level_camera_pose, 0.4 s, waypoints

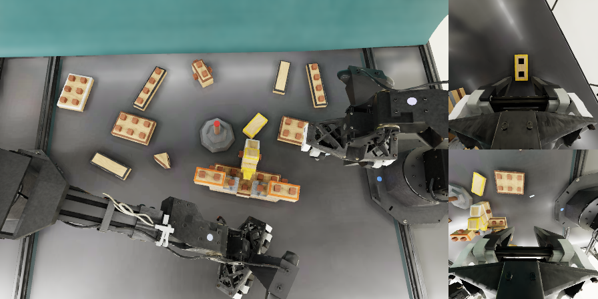R 225 557 158, 2 100 0, 98 -2 -19, 51. L 78 685 -50, 42 88 -22, -46 -1 -89, 51. Camera 704, 1 96 29, 100 -1 0
R556639290502600500598498481051 L520671238542588478454499411051

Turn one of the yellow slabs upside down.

R556639289502600501598498481051 L521670237543587477453500411050
